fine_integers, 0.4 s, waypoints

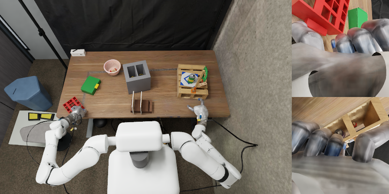R 387 -424 90, 72 44 -53, -45 88 12, 95, tips -57 -118 216, -67 -232 217, -19 -163 137, 1 -167 131, 22 -172 125. L 378 509 53, 59 49 -64, 64 -77 1, 69, tips -50 125 216, -52 213 218, -11 152 136, 10 155 132, 31 158 127. Camera -188 -30 1350, 46 -1 -89, -4 -100 -1
38726,-42388,8957,-4410,21149,4026,9497,-5732,-11834,21622,-6736,-23179,21697,-1856,-16322,13659,149,-16723,13100,2177,-17164,12529,37804,50895,5348,-24588,-9017,-11510,6880,-5035,12510,21576,-5199,21285,21783,-1070,15207,13647,968,15490,13165,3067,15785,12653

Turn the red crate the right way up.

38731,-42387,8971,-4397,21157,4040,9500,-5720,-11836,21625,-6740,-23186,21695,-1856,-16323,13659,146,-16728,13094,2177,-17164,12529,39362,52357,2728,-24597,-8988,-11509,6813,-5035,12512,21576,-5192,21269,21786,-1070,15208,13646,967,15492,13162,3067,15785,12652
